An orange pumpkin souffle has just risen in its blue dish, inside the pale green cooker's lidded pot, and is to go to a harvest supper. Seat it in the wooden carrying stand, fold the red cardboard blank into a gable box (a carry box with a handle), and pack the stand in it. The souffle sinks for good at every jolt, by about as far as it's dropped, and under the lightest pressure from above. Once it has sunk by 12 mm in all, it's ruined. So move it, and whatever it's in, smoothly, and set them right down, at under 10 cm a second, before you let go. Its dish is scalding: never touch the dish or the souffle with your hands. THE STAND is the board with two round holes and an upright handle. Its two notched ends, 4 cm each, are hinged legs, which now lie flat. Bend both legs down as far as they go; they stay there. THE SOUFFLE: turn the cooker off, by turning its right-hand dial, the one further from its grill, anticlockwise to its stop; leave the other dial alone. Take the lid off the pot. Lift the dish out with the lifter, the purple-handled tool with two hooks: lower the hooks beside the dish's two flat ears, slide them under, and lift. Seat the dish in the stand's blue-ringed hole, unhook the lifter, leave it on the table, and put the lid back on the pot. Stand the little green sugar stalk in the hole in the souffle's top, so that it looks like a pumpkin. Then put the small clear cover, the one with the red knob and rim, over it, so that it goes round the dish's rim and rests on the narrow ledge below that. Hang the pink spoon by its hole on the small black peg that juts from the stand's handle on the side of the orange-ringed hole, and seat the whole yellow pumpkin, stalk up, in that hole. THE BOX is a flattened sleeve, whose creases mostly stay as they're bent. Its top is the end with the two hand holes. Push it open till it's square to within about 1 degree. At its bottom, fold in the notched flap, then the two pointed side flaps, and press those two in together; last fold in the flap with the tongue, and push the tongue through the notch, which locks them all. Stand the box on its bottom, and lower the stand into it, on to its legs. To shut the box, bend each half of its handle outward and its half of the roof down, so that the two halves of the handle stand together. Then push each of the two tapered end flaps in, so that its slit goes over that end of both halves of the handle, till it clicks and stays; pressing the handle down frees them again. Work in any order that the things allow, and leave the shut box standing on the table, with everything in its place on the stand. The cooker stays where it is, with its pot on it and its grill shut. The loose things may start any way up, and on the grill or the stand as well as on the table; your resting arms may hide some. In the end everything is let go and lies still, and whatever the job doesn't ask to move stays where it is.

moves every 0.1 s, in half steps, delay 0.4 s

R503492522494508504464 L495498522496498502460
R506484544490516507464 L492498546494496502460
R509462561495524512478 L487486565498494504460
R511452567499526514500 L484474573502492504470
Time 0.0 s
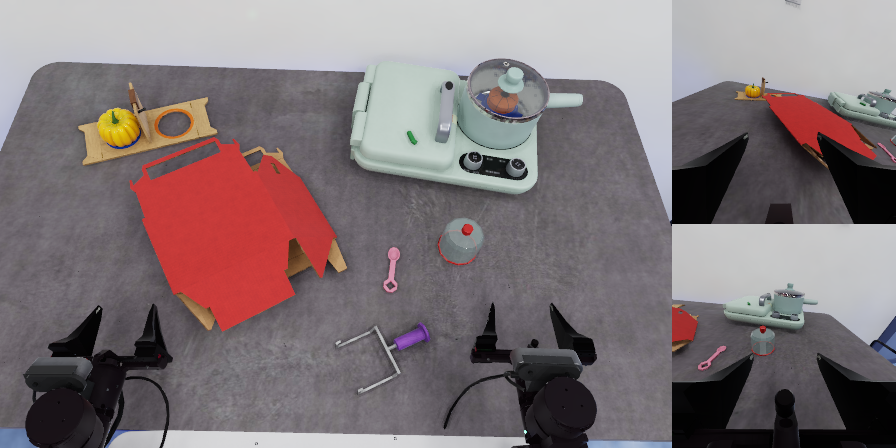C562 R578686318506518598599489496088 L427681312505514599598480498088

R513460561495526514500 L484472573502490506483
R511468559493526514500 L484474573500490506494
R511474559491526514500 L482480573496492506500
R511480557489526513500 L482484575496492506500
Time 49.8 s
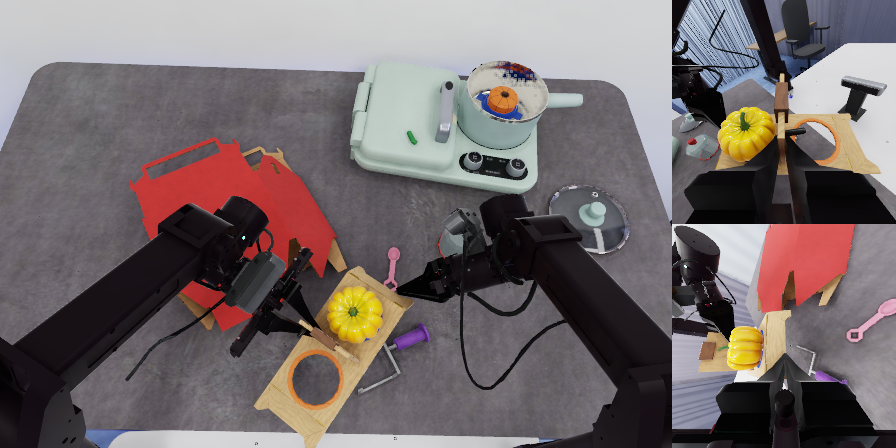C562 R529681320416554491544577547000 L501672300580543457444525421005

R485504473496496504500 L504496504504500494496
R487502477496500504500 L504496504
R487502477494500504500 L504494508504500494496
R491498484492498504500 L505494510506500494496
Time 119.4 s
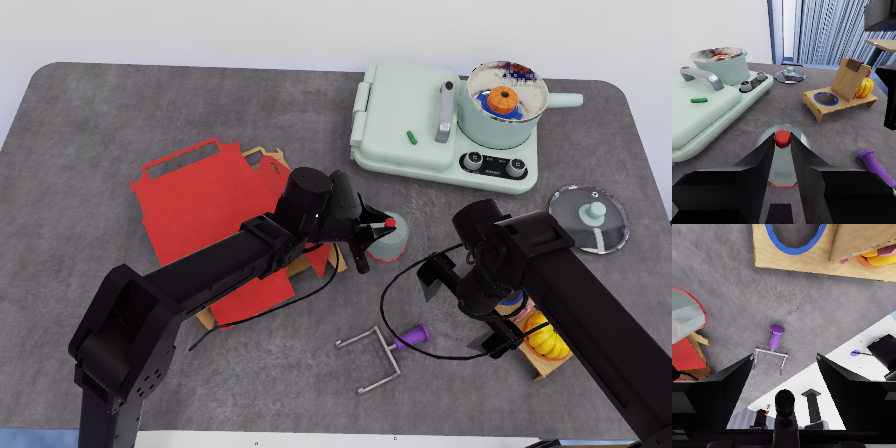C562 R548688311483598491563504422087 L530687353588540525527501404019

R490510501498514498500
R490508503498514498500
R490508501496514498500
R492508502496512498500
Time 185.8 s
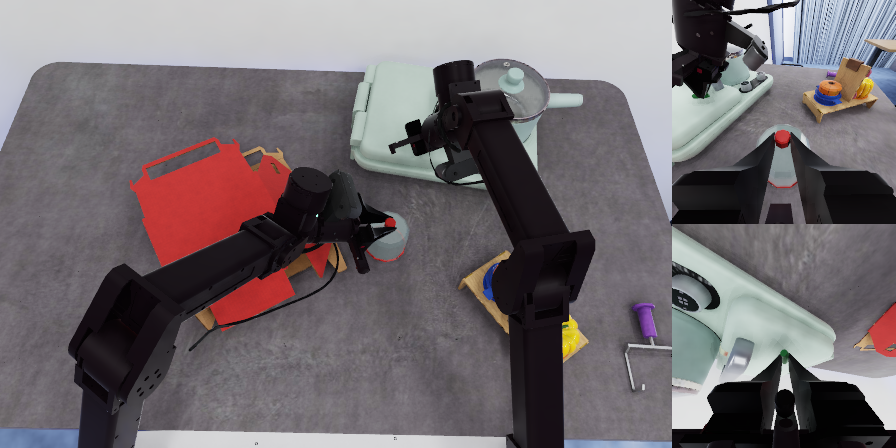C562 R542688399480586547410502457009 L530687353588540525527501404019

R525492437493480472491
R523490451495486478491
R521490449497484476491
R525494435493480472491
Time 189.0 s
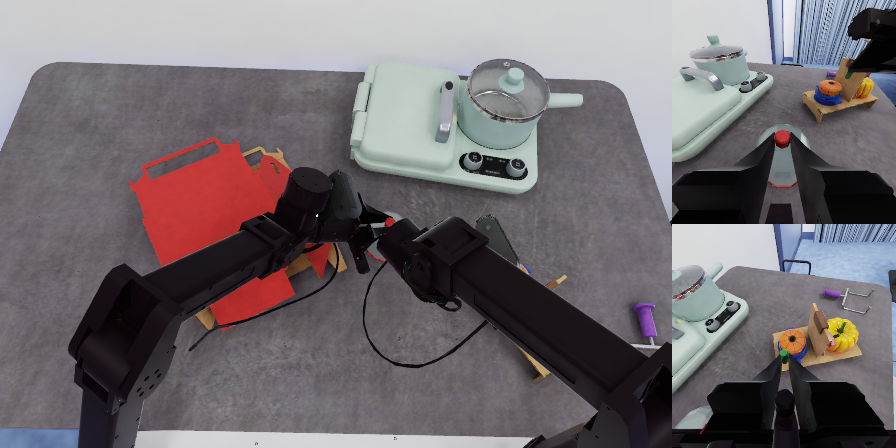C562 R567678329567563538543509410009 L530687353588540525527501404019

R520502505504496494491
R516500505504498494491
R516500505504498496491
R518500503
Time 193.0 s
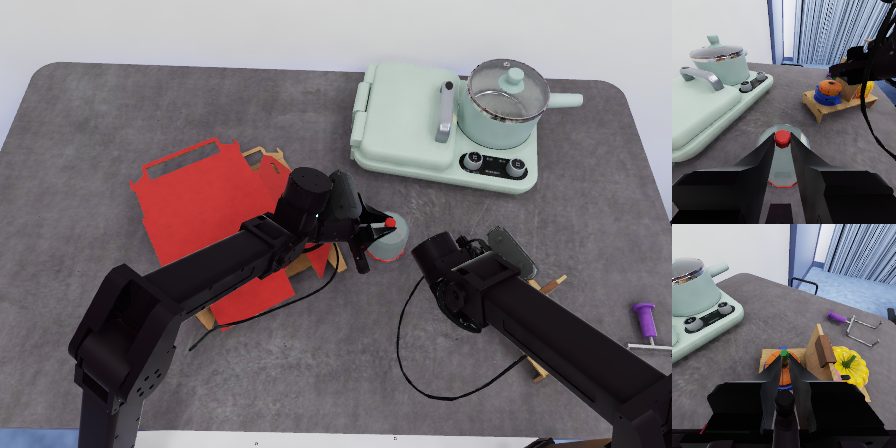C562 R580686332571553545554499416009 L530687353588540525527501404019

R498504502
R498504502
R498504502
hold
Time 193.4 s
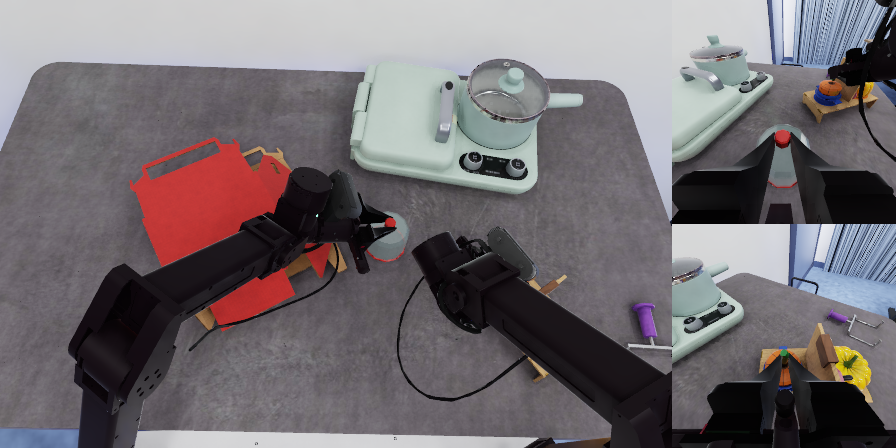C562 R580686333571553545554499416009 L530687353588540525527501404019

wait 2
R500504500
R500508500
R500508500
R498506500
R498506500
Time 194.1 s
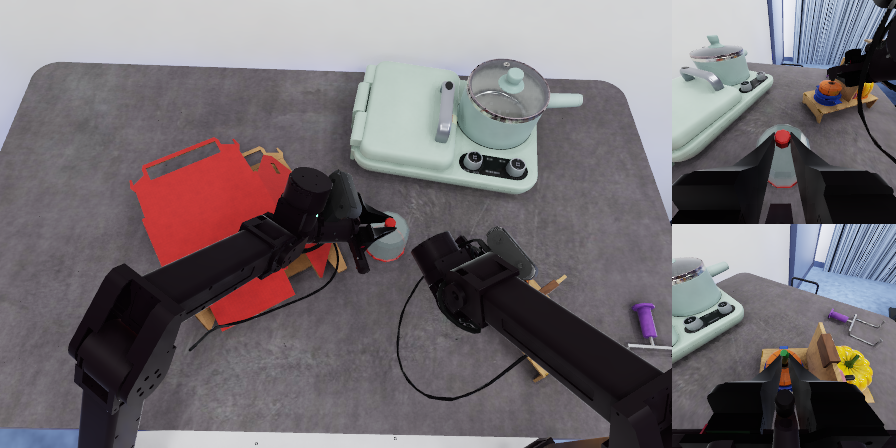C562 R580687333571553546554499416009 L530687353588540525527501404019

R500506500
R500506500
R500506500
R498506500
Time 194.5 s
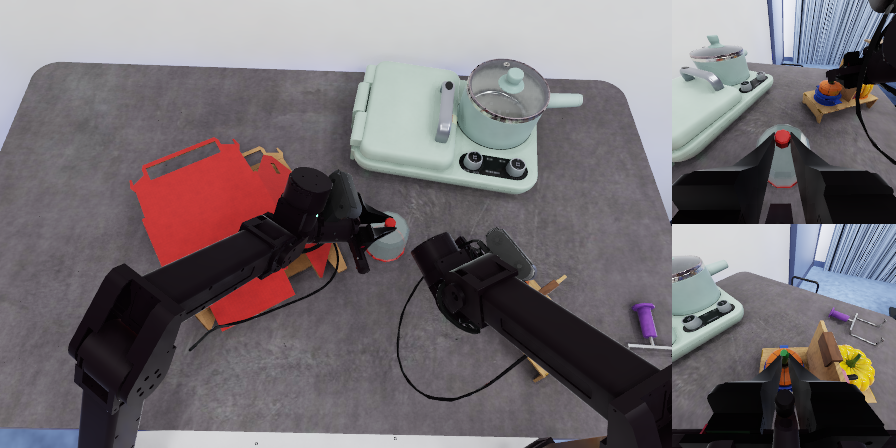C562 R580688333571553545554499416009 L530687353588540525527501404019

R498506500
R500506500
R500506500
R500506498
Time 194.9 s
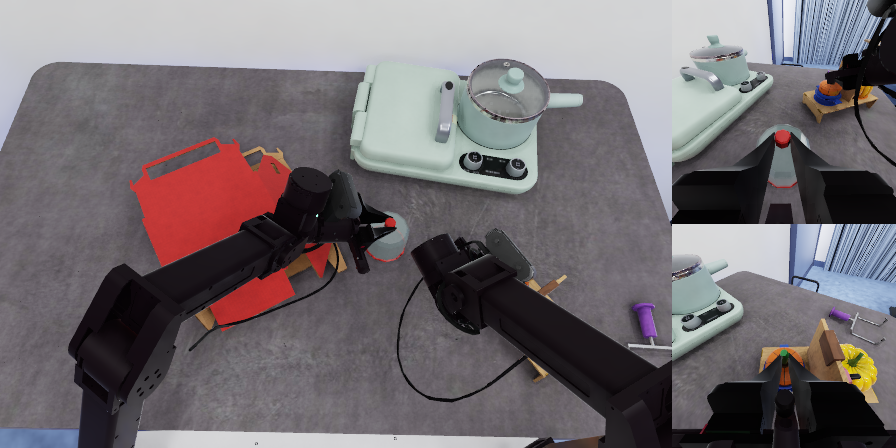C562 R580689333571553546554499416009 L530687353588540525527501404019

R500506498
R500504500
hold
hold
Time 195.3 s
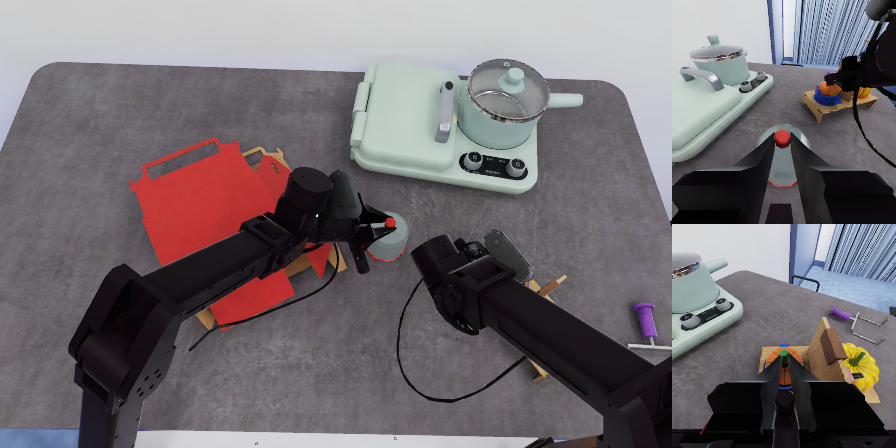C562 R580689333571553546554499416009 L530687353588540525527501404019

hold
R500502498500500500518
R500502498500500500518
R500500500500500500512
hold
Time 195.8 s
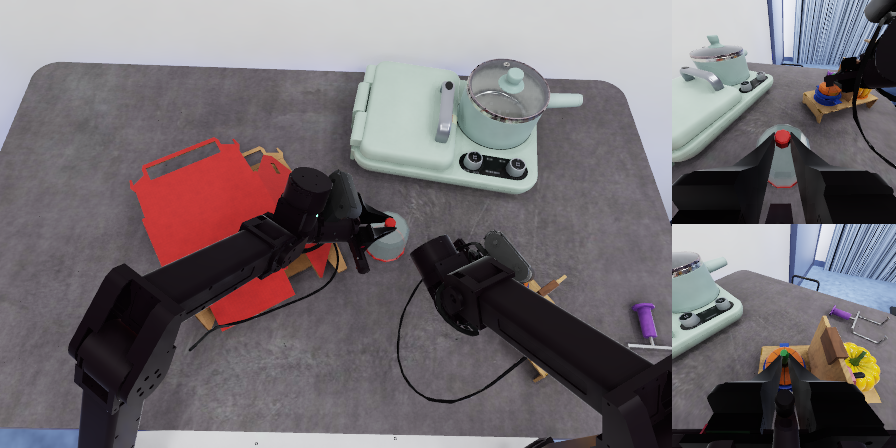C562 R580690333571553546554499416009 L530687353588540525527501404019

hold
hold
hold
hold
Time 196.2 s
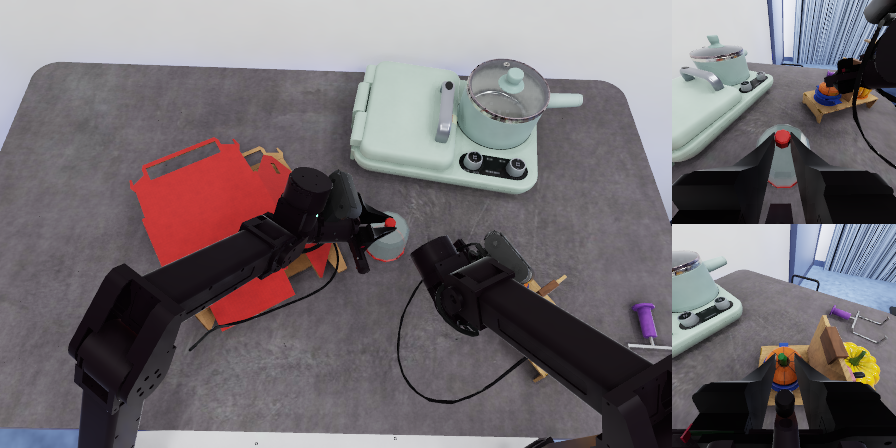C562 R580690333571554546554499416025 L530687353588540525527501404019

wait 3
R496494498
R494490496
R485480489
R479470485
R475450479502496500500
R475438475500492498500
R497434488498478498500
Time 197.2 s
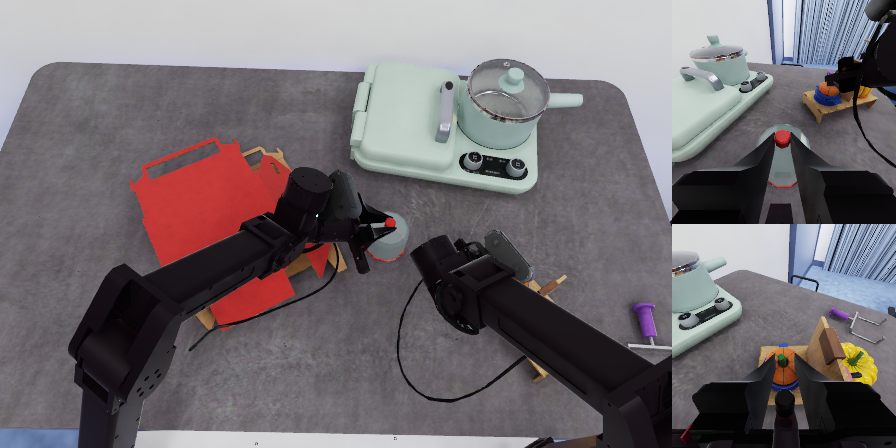C562 R580689333571554545554499416025 L530687353588540525527501404019

R520440501496468498500
R529446512496460498500
R525454517494454496500
R523470519492452496500
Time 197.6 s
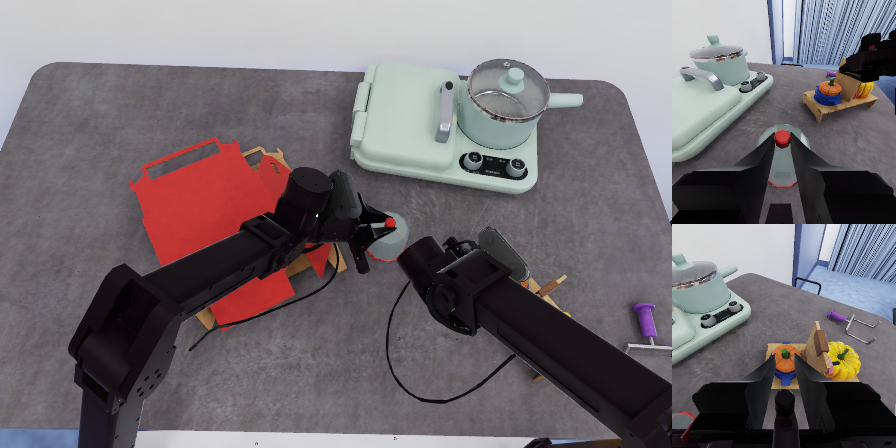C562 R575680330568554549559500419025 L530687353588540525527501404019

R521482519494452498500
R519492517494452498500
R517494519496452498500
R517496521498452498500 L515488489500496500490
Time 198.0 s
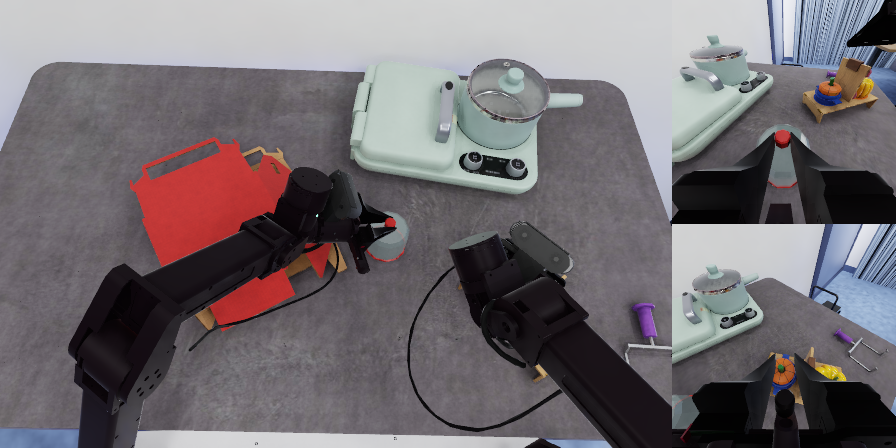C562 R581670331555555563576499435025 L530687353588540525527501404019

R517496521498450498500 L527476479500492500490
R515492519498450500500 L542462468500490498490
R513492517500452500500 L548456462498488498490
R503490514502466498500 L531472478498488500490
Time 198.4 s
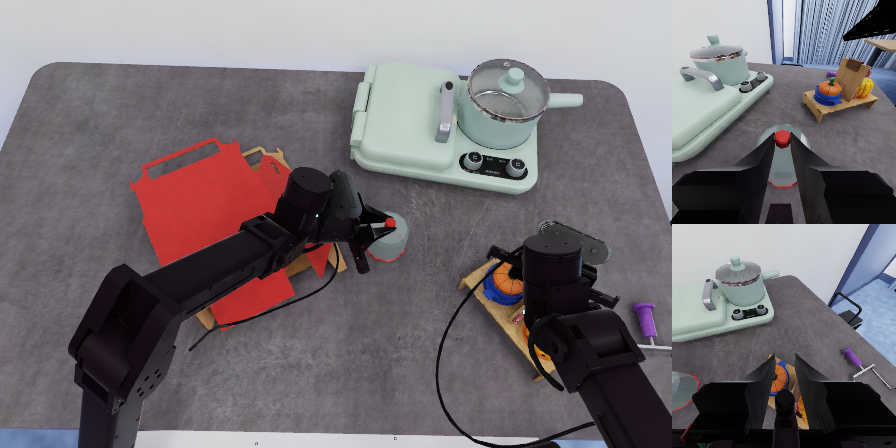C562 R587669333537559572590496457025 L530687353588540526528501404019

R503488516504466498500 L531470480498488500490
R513486517504462500500 L535466478498484500490
R509486515504470500500 L531470478500488500490
R505488512502466500500 L533464476500488500490
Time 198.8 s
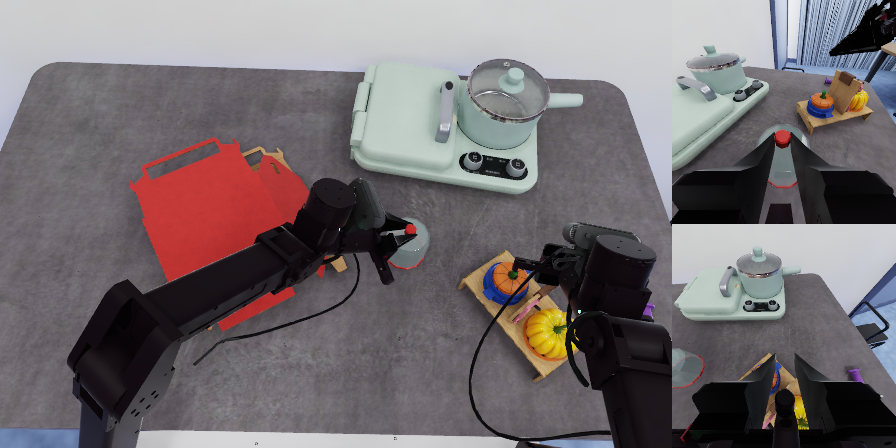C562 R592670335517562577598496482025 L538681347587539530532501405019

R511490513500462500500 L535462478498484500490
R508492508502470500500 L529470479498488500490
R506492508502466500500 L533468476500490498490
R513490513502462500500 L537464478500484500490
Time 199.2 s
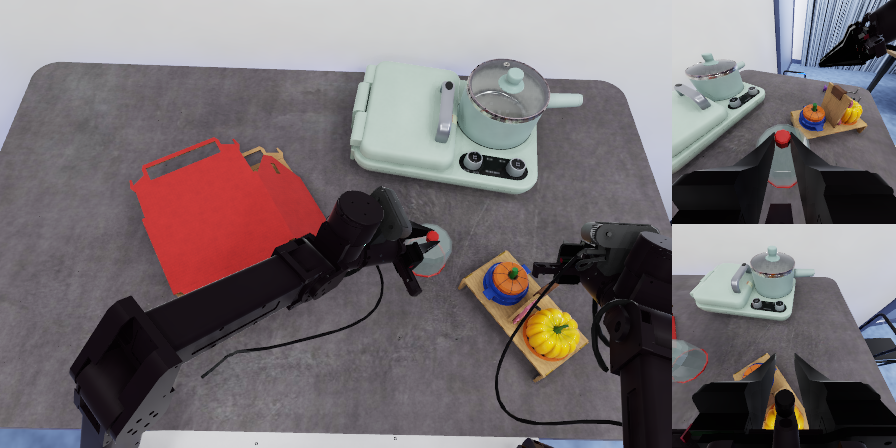C562 R595669337503563578600496500025 L545676342585540535538501407019

R507492510502470500500 L531472482500488500490
R504494508502466500500 L539482482498492500490
R512494509502460500500 L549488491498488502490
R508496506502470500500 L538490492498490502490
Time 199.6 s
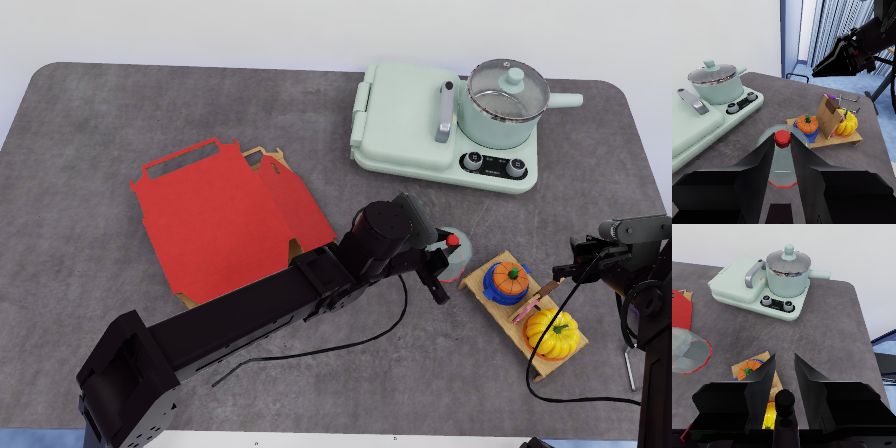C562 R599669339488564575598497518025 L552669337582540541544501410019

R504508504502468502500 L544494492
R510516509502462502500 L556498507
R508516506502472502500 L542504504
R502516504502472502500 L538512502498500504490
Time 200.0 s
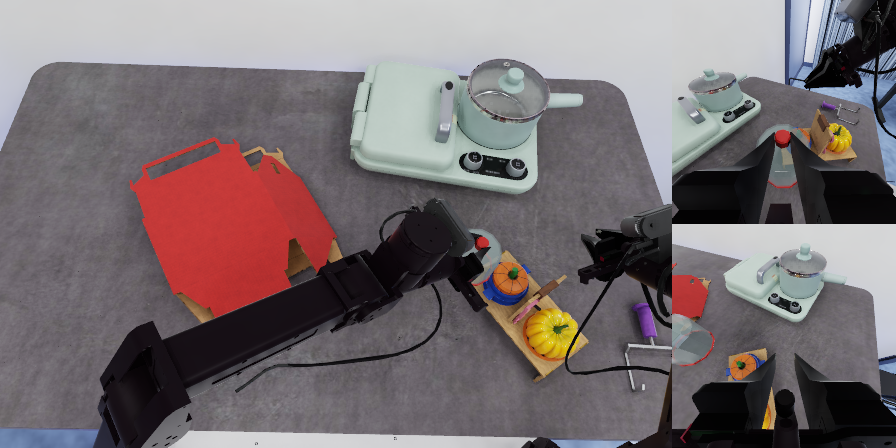C562 R603670341474566571593497537025 L561664333581539545548501412019

R506514508504472502500 L540506508
R508522506502474504500 L540508510500500500490
R502514504502480504500 L530512504
R500510504502482504500 L524512503500500502490
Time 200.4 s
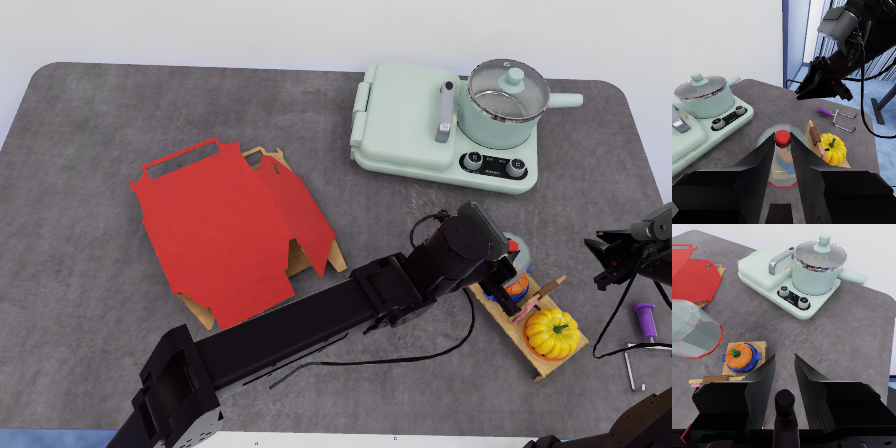C562 R606674342462567563585498553025 L570663332580539545548500413019

R500510504504482504500 L520510505
R500510504504484504500 L518510505
R500508504502486504500 L516512505500500502490
R498504504502488506500 L514512503
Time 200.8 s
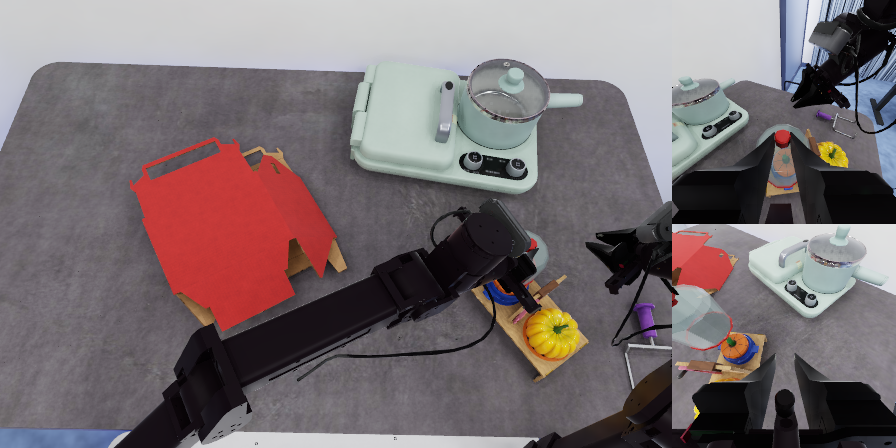C562 R608678343454568557577499564025 L577664333581539544547500412019

R496500502502494506500 L508516502
R494496502504498506500 L504520502
R494494504504500506500 L504518502
R494492504504500506500 L502510502
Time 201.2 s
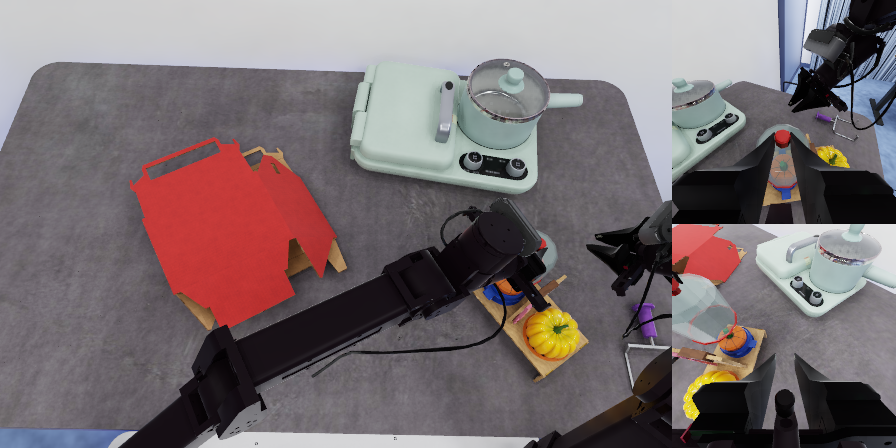C562 R610681343449569552571499571025 L581665334581539543547500412019

R492494502504500506500 L502504502
R494494504504500504500 L502504502
R494494504504498504500
R492494502504498506500
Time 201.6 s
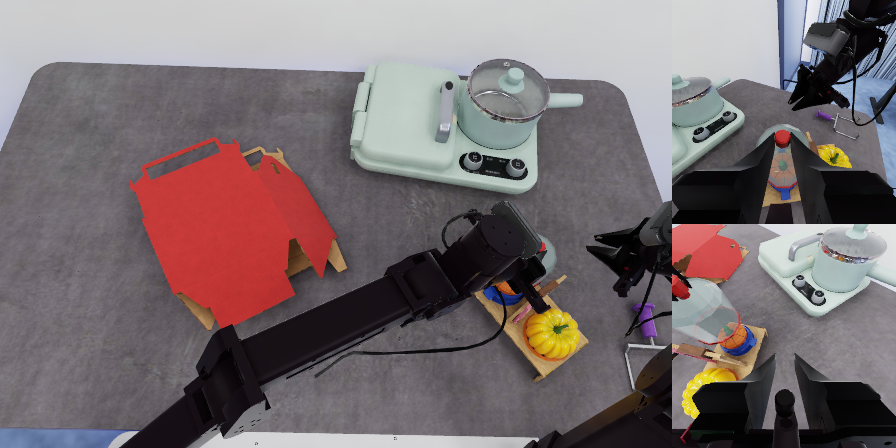C562 R610682343448569551570499572025 L581667334581540543547500412019

R492492502504500506500
R494492504502500506500
R494494504502500506500
R492494502
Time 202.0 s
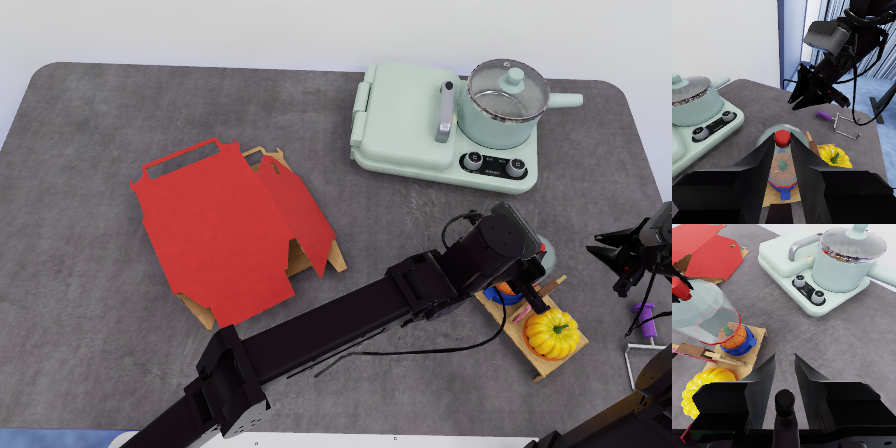C562 R610682343448569551570499572025 L581667334581540543547500412019

R492496502502500506500
R492496502502500506500
R492496502
R492496502502500506500
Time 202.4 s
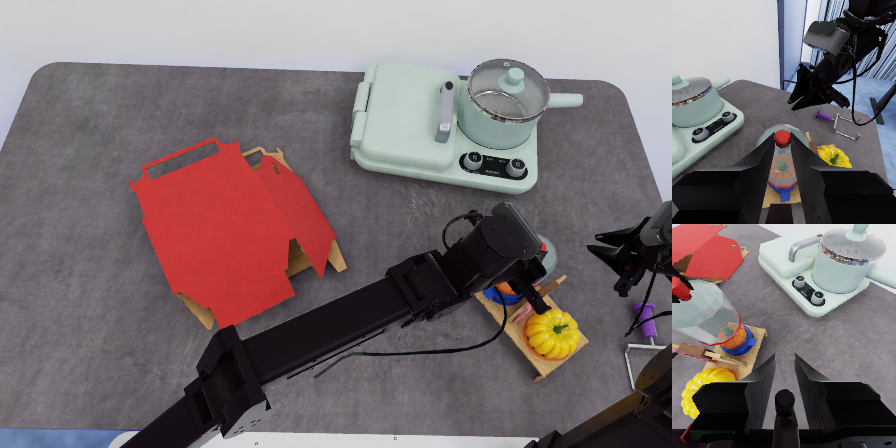C562 R610681344448569551569499572025 L581667334581540543547500412019

R492496502502500506500
R494496502
R496498500
hold
hold
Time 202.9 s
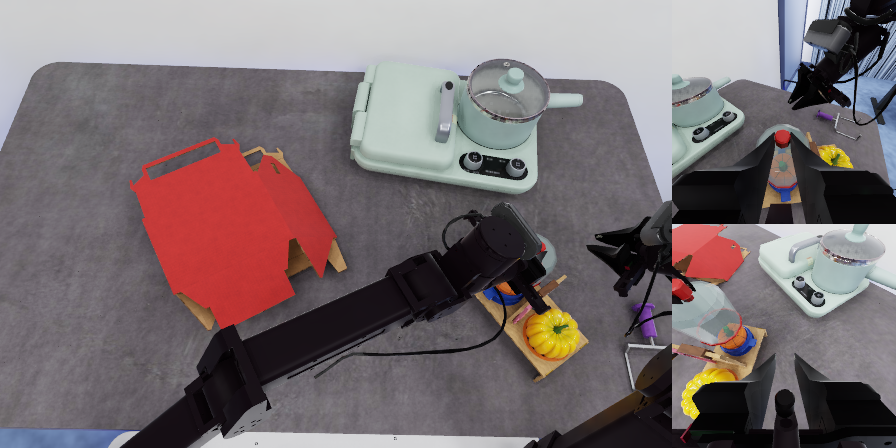C562 R610681344448568551569499572025 L581667334581540543547501412019

hold
L498508500
L498518500
L498520500
L498510500
L500506500
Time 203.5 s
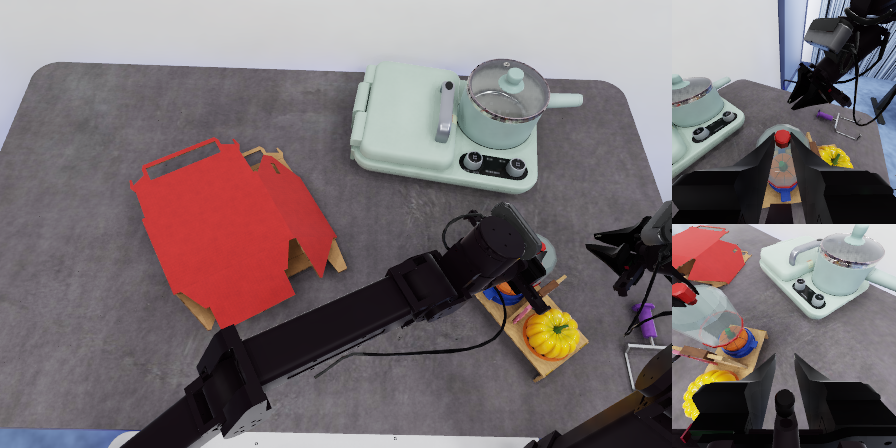C562 R609681344447567552569499572025 L581668334581540543547501412019

L500504500
L500504500
L500504500
L500500500
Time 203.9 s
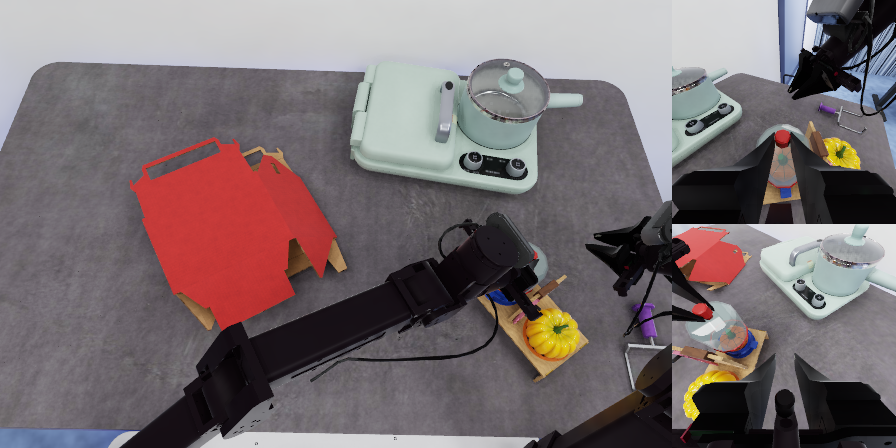C562 R609681344446567552569500572025 L581675334580542543547501412019

L500500500
L498500500
L500500500
L500498500
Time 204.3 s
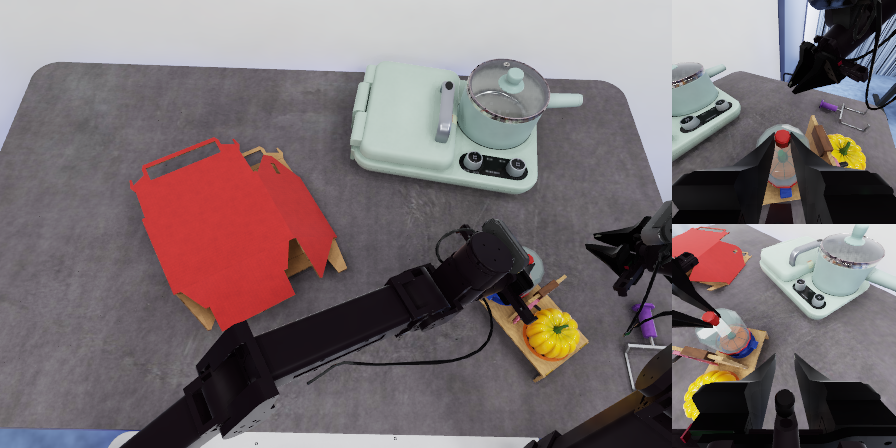C562 R609681344446567552569500572025 L581679334580541543547501412019

L500498500
L500500500
L500500500
L500500500
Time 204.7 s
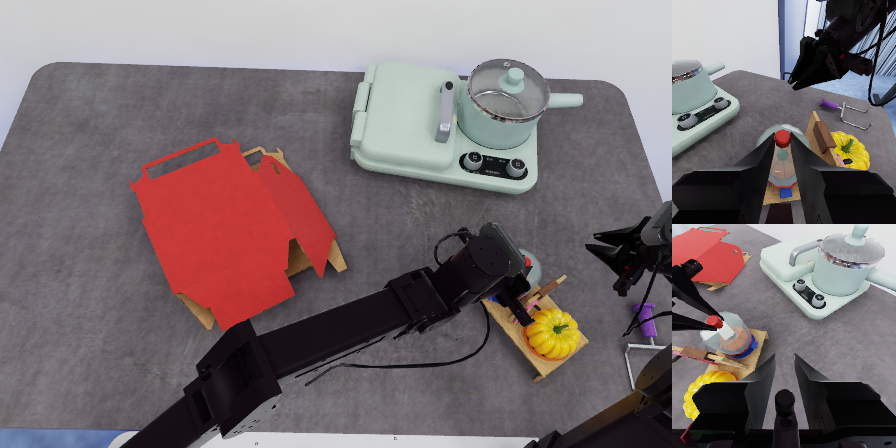C562 R609681344446567552569500572025 L581681334580541543547501412019

L500502500
L500502500
L500504502
hold
